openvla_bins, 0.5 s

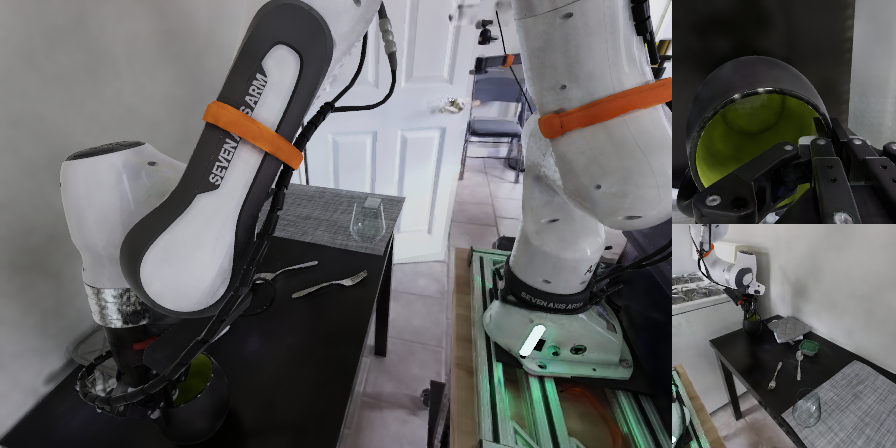R -227 250 443, -3 93 36, -33 33 -88, 7. Camera 534, -4 -84 -53

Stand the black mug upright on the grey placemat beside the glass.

146 93 171 129 128 128 0
